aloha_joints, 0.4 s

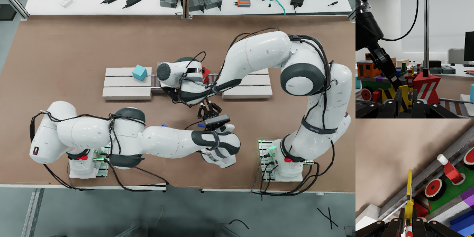R joints 40 29 30 -104 -45 110 -42, 337 -29 151, 35 -34 -87, 72 69 2, 14. L joints -100 63 10 -72 67 81 -135, 237 -102 163, 96 29 0, 29 -96 -1, 20. Camera -248 14 1157, 36 2 -93, 1 -100 -2
[-1.743, 1.096, 0.178, -1.256, 1.172, 1.409, -2.357, 0.22, 0.697, 0.514, 0.519, -1.815, -0.778, 1.921, -0.733, 0.16]

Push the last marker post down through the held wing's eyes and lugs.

[-1.743, 1.095, 0.178, -1.256, 1.172, 1.409, -2.357, 0.22, 0.703, 0.543, 0.515, -1.767, -0.756, 1.888, -0.713, 0.16]
